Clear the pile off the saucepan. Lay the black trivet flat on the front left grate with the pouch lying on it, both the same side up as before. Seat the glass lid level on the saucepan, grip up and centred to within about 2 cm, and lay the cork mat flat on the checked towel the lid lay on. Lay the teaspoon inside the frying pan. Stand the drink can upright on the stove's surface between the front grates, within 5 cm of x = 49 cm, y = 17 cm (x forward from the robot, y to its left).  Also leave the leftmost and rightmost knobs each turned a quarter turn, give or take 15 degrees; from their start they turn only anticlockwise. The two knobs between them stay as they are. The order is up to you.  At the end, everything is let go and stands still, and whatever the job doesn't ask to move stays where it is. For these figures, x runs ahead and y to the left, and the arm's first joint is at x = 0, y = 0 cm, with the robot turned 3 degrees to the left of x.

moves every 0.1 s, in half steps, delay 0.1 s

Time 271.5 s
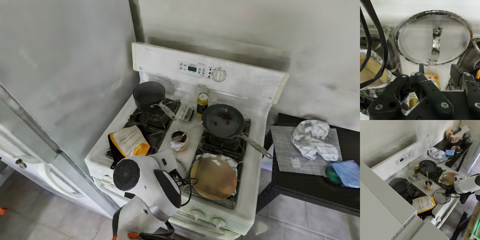C552 R485682332517588544406500535050e496572203

R504518509
R508538519
R513554525
R512564528498498501500
R509550523
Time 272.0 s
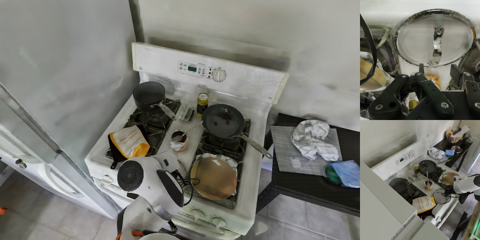C552 R485685333516588545406499535050e495572207

R505530518
R502512513500500500460
R501502509502500499460
R501498504502500499460
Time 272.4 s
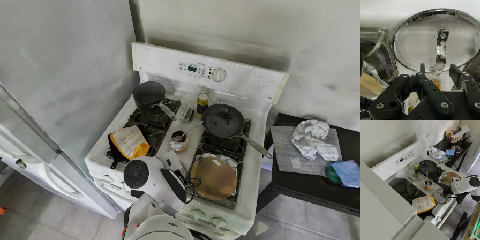C552 R486692335515589543406499535042e493571215

R500498503502500499463
R500498503502500499472
R500498503502500499481
R501498502502500499484
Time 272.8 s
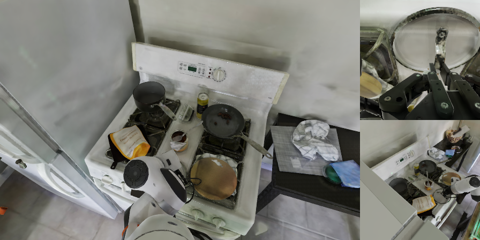C552 R486691336515589544406499535016e493571215

R501498502502500499484
R501498502502500499484
hold
hold
